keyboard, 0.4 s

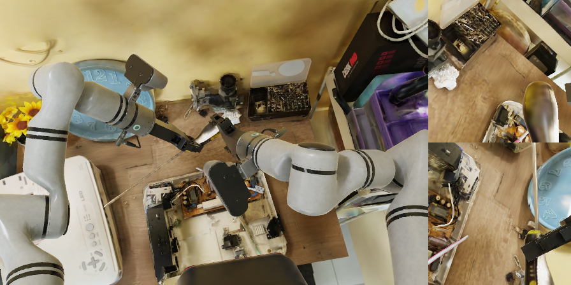R 18 707 279, -34 81 48, -47 -59 65, 64. L -46 739 271, 63 77 -3, 55 -48 -68, 25. Camera 962, 0 94 35, 100 0 0

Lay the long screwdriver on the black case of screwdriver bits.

R> a14 f17 w5 L> x25
